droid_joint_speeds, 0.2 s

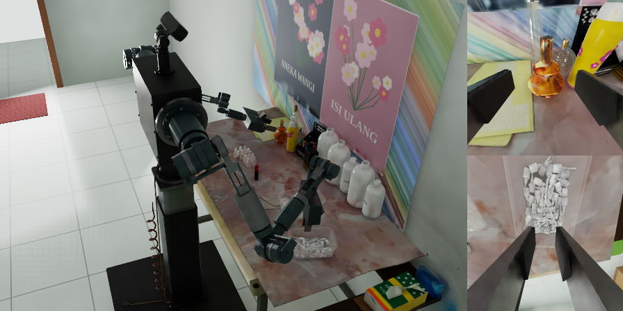R joints -71 60 72 -108 37 115 43, 448 -348 125, -1 -1 -100, -27 -96 1, 22. L joints -91 -55 127 -105 -153 -37 116, 640 376 110, 90 -8 -43, -10 -100 -1, 69. Torso joints 116. Base. Camera -257 -1432 1303, 30 77 -56, 93 -36 0

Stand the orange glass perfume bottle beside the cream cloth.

[0.00, 0.00, 0.00, 0.00, 0.00, 0.00, 0.00, 0.72, -0.11, -0.07, 0.03, 0.16, 0.00, 0.06, 0.00, 0.13, 0.000, 0.000, 0.000, 0.00]
